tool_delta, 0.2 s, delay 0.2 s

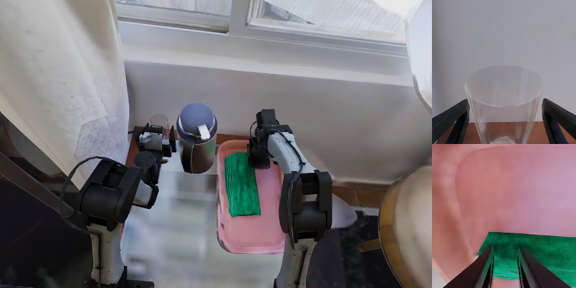R 172 896 429, -14 98 15, 1 16 -99, 28. L -146 818 501, 8 3 100, 100 0 -8, 80. Camera 922, 5 88 48, 100 -5 0

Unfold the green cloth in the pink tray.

R500494492502500499501 L500500500500500500499
